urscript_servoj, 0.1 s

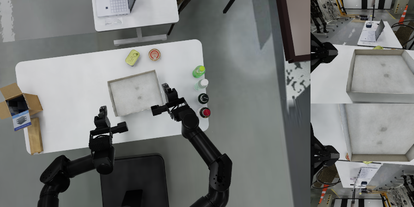R joints -83 -59 111 -86 -9 10 12, 626 -316 212, 72 24 -65, 65 9 75, 0. L joints -45 12 -74 -99 -81 80 -78, 537 14 262, 75 2 -66, -66 -10 -75, 0. Camera 470 -233 1366, 6 -2 -100, -11 -99 1
servoj([-1.4555, -1.0362, 1.9287, -1.5051, -0.1515, 0.1782, 0.2151]) # right
rq_move(255) # right
servoj([-0.7861, 0.2072, -1.2842, -1.7250, -1.4060, 1.3949, -1.3544]) # left
rq_move(255) # left

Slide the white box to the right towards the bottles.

servoj([-1.4562, -1.0300, 1.9283, -1.5107, -0.1528, 0.1896, 0.2171]) # right
servoj([-0.7880, 0.2073, -1.2849, -1.7213, -1.4084, 1.3979, -1.3571]) # left
